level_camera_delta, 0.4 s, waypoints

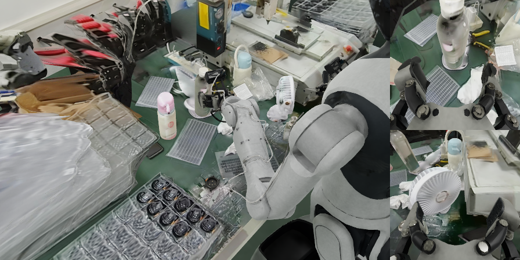R 456 879 1091, -69 25 68, 70 -1 71, 120. L 67 907 1050, -34 40 85, 93 -1 37, 99. Camera 1075, 0 72 69, 100 0 0

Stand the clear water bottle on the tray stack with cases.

L466519580500500501493
